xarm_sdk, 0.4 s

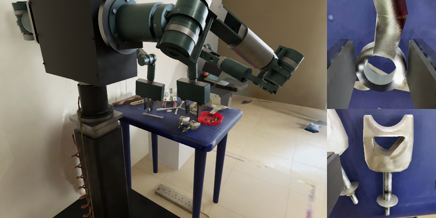R 369 -230 84, 11 -1 -99, -12 -99 0, 56. L 388 60 33, 3 14 -99, 26 -96 -13, 29. Camera -451 -650 488, 75 54 -39, 58 -81 0
right.set_servo_cartesian([369.5, -230.0, 84.1, 180.0, -6.3, -7.1])
right.set_gripper_position(599)
left.set_servo_cartesian([388.0, 59.8, 33.0, -172.6, -4.0, 14.9])
left.set_gripper_position(303)

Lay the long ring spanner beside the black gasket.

right.set_servo_cartesian([369.8, -230.0, 84.2, 180.0, -6.3, -7.1])
right.set_gripper_position(594)
left.set_servo_cartesian([366.3, 47.9, 32.4, -173.1, -4.1, 15.6])
left.set_gripper_position(0)
